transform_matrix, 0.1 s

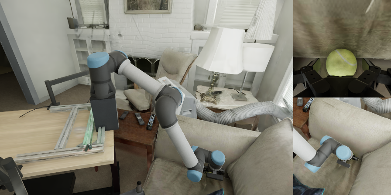R 685 -268 -120, 23 27 -94, -87 49 -7, 85. Camera 98 -855 866, 17 86 -48, 98 -19 0
matrix: -0.438 -0.870 0.226 0.685 -0.830 0.488 0.269 -0.268 -0.345 -0.070 -0.936 -0.120; gripper: 0.085

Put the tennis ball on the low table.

matrix: -0.438 -0.871 0.223 0.686 -0.831 0.487 0.268 -0.265 -0.342 -0.068 -0.937 -0.128
